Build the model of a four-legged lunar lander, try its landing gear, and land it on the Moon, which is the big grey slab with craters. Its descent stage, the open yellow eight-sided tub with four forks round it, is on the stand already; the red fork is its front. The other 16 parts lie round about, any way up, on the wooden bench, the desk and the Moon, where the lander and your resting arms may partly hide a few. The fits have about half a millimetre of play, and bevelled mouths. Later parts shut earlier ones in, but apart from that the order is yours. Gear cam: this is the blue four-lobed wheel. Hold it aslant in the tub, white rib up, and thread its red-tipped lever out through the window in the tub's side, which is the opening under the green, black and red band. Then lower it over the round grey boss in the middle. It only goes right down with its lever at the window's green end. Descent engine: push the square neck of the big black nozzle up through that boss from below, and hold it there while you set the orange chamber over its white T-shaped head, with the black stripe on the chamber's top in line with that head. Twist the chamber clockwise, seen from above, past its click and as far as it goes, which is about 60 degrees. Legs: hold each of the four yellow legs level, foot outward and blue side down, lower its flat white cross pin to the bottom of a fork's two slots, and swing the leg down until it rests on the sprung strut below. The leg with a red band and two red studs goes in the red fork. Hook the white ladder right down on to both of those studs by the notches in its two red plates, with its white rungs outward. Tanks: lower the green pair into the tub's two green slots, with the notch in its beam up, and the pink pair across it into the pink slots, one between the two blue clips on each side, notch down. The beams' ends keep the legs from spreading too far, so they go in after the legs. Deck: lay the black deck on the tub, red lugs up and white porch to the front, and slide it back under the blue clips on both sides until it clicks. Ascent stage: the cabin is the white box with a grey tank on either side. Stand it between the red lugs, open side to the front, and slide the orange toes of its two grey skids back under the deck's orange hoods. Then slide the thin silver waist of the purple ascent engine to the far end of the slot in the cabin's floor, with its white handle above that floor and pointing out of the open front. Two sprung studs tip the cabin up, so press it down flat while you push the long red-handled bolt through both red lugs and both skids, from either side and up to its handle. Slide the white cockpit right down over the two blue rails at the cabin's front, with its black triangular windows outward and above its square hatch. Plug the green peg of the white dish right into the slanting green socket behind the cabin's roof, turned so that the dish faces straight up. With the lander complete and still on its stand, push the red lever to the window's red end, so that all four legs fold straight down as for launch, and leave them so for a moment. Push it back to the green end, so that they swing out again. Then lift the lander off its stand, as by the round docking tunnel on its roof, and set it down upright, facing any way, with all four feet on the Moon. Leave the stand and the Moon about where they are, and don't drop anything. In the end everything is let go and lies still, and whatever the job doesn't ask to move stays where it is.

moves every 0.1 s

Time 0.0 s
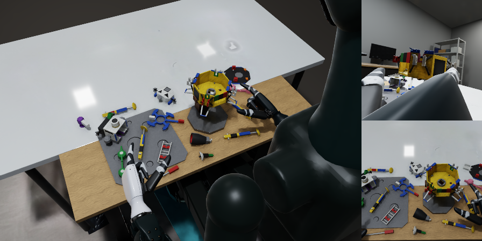C551 R551689428408464517522488597096e628705350 L477682368534475591406500535096e517695268

L503502511499505500460
L505505521498510499460
L508507531497515500460
L508507535497517502460
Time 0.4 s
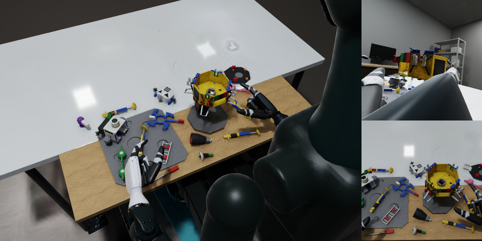C551 R551689428408464517522488597096e628705350 L480685374543477587411501545044e512696271

L504503525498512502460
L505503525498512504483
L509507529496515505500
L506505523497511504500
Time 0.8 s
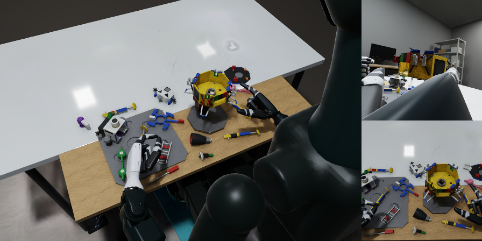C551 R551689428408464517522488597096e628705350 L483688386561483578421501562000e499696282

L504503524497511506500
L507510528495514508500
L507512534494515510500e470494542
L507509536495515511500e472492545
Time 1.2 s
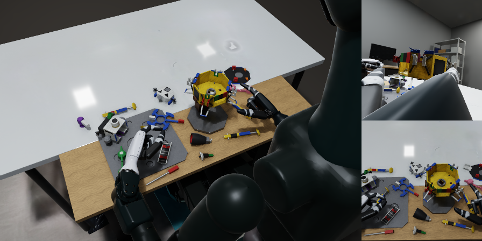C551 R551689428408464517522488597096e628705350 L486693396575496566434499575000e489694294

L507508535495513512500
L507508534494513513500
L507508532495512514500
L506508532495511515500
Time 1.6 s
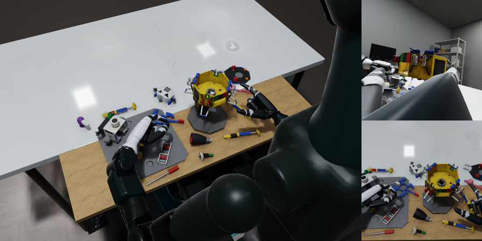C551 R551689428408464517522488597096e628705350 L490699409584515553448495585000e481690309

L506509531494510515500
L505509530494509516500
L505509529495508516500
L506508528495507516500
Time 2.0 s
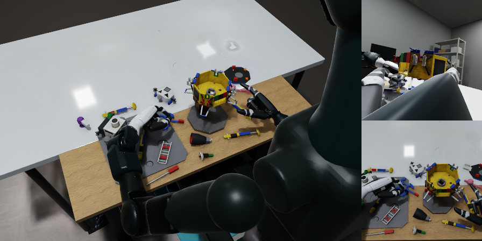C551 R551689428408464517522488597096e628705350 L491704419583538541459492591000e476684323

L507508528495507517500e488479532
L509508528496507517500e490479532
L505509527497505518500
L502509526497504518500
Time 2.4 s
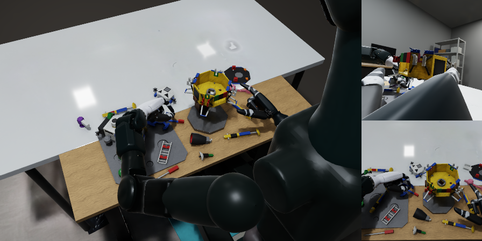C551 R551689428408464517522488597096e628705350 L494710429573560532469489594000e474677334

L503509526497503518500
L506509527497503517500
L507509527498502517500e505483528
L507510526499501517500e506484526
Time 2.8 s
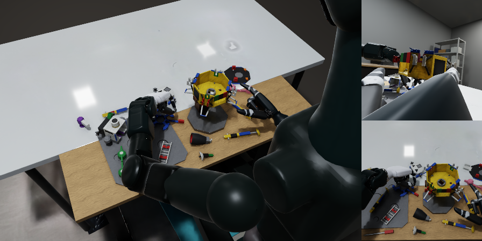C551 R551689428408464517522488597096e628705350 L496715438557577527474485596000e476672345

L504506516500502512500
L506506512500501507500
L504509510500500506500
L503511509500500505500
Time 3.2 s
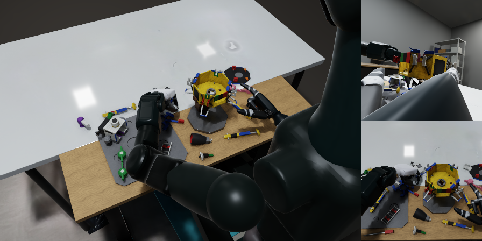C551 R551689428408464517522488597096e628705350 L497718443549583527477482596000e479670350

L505508508500500503500
L503505505
L503504503
L502505502
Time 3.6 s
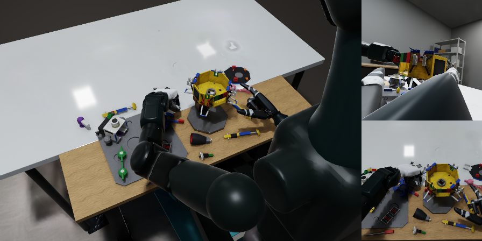C551 R551689428408464517522488597096e628705350 L499720445547584527478482596000e481670352

L503507502500500501500e500496504
L504507502e500496504
L502506501
L499502501
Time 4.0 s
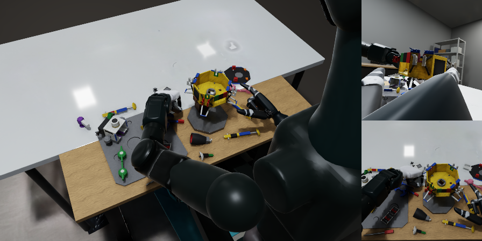C551 R551689428408464517522488597096e628705350 L501723445546585527479481596000e482669353

hold
hold
hold
L500503499499500499500
L500505498
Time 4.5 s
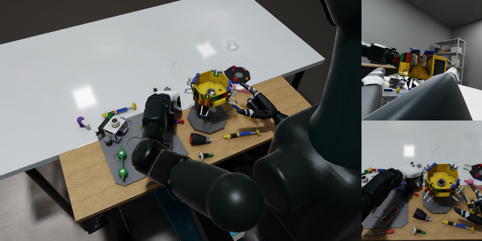C551 R551689428408464517522488597096e628705350 L500723445546585526478482596000e482669353

L500506498
L501505499
L501505499
L501505499
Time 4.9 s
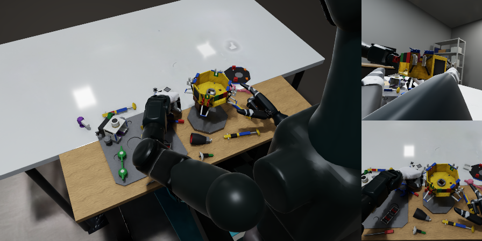C551 R551689428408464517522488597096e628705350 L500725445546585526478482596000e483669354

L500505499
L500505499
L500504500
L500500500
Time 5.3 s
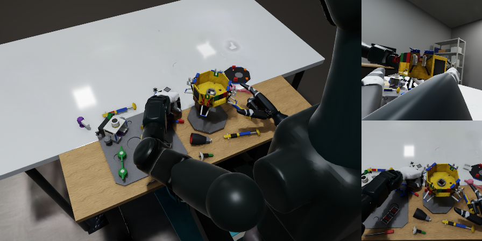C551 R551689428408464517522488597096e628705350 L500725446546584527478482596000e483669354

L500500500
hold
L500502499
L497490498500500500523
L493479496500499499523
L488473493500502505516
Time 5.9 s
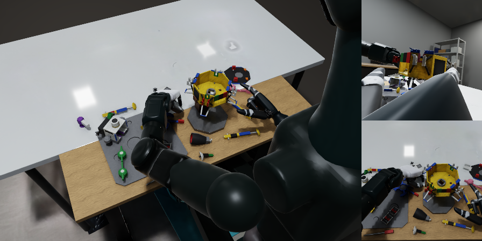C551 R551689428408464517522488597096e628705350 L501721445546585525480482596015e481668353

L480474489500505511505
L482480488499509515500
L484485489499510517500
L484487490498510517500
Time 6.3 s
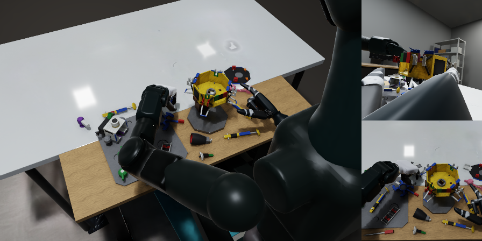C551 R551689428408464517522488597096e628705350 L494714441532593520493481598016e474664351

L485488490498509517500
L484490490498509518500
L486491489498509518500e485481500
L486493490498508518500e487482500
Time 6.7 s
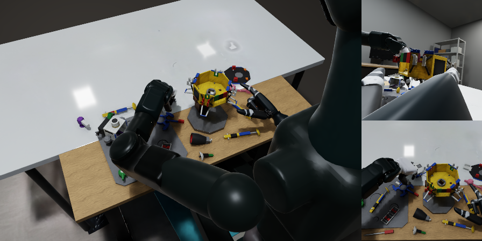C551 R551689428408464517522488597096e628705350 L490711437511598514510484598016e469659351

L484493491499507518500
L485494493499507518500
L488496492498507518500
L491497494498508518500
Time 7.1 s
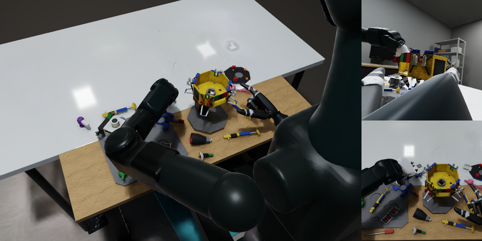C551 R551689428408464517522488597096e628705350 L485710434488598513523490597016e467655352

L494498496499508518500
L494498497500508518500
L495499498500508517500e500490506
L493504499500507515500e500493505
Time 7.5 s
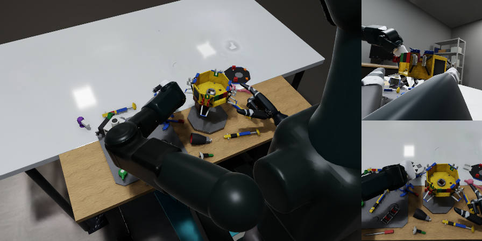C551 R551689428408464517522488597096e628705350 L483710433466593515535497594016e467652353

L490507500500505513500
L492509499500504510500
L494509499500502505500
L497509500
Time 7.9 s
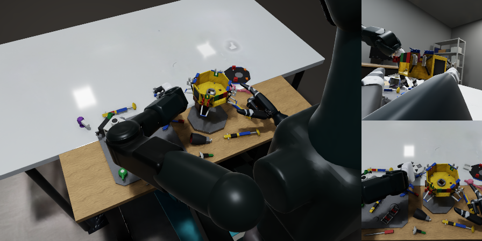C551 R551689428408464517522488597096e628705350 L480712433457588518539501592016e468652354

L496509500
L496509499
L497509499
L497508499
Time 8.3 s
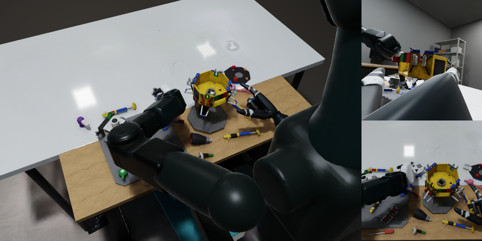C551 R551689428408464517522488597096e628705350 L479715433456588518539501592016e468653354

L498505499
L499503499
hold
hold
L498505500
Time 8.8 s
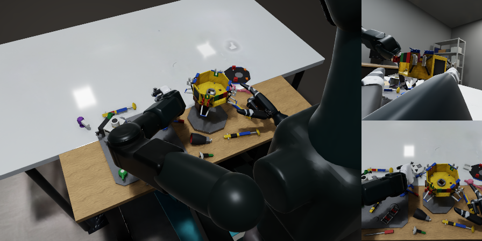C551 R551689428408464517522488597096e628705350 L479715433457588518539501592016e468654353

L496508500
L495511500
L494511500
L497508499
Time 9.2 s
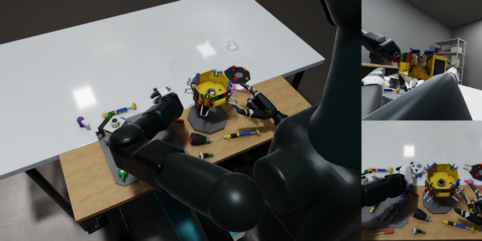C551 R551689428408464517522488597096e628705350 L477719434457588518539501592016e469655353

L497506499
L497506500
L495507501
L496508500
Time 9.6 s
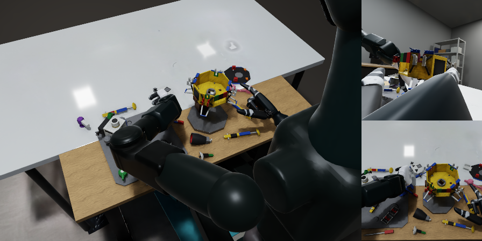C551 R551689428408464517522488597096e628705350 L475721434457588518539500592016e469656353

L496508499
L498505499
L499503498e500497502
L500503498e499497502
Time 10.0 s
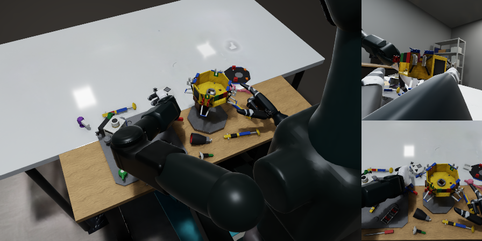C551 R551689428408464517522488597096e628705350 L475722434456588519539500592016e469656353

L500502498
L500502498
L500502498
L500502498
L500502498
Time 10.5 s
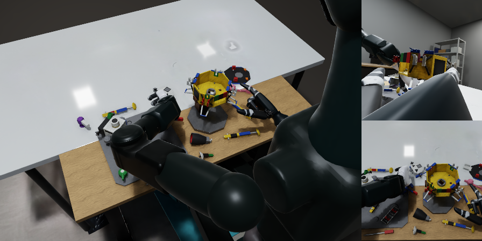C551 R551689428408464517522488597096e628705350 L475722434456588519539500592016e469655354

L500502498499500500481
L501502498499500500481
L500502499
hold
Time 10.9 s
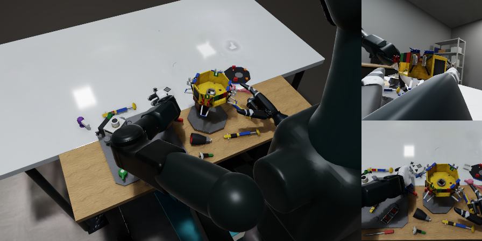C551 R551689428408464517522488597096e628705350 L475722434456588518539500592009e469655354

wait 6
L500488500
L500476500499501500496
L499463509500507496496
L494454519502511492496
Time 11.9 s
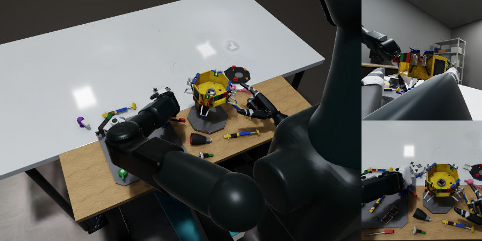C551 R551689428408464517522488597096e628705350 L477717433463591516546503589009e466650353

L490443523504510488496
L488439521505508487496e481451500
L488434520507506486496e481450497
L487430518508505487496
